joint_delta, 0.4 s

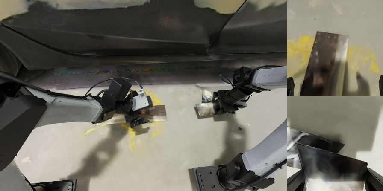R joints -23 117 58 -32 -3 67, 295 -425 56, 1 5 -100, -100 0 -1, 67. L joints -42 117 53 13 27 28, 278 -45 113, 12 -72 -68, -99 -17 1, 98. Camera 57 2 670, 47 -8 -88, -8 -100 5

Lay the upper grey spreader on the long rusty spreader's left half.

R525483489493502525495 L500500500500500500501
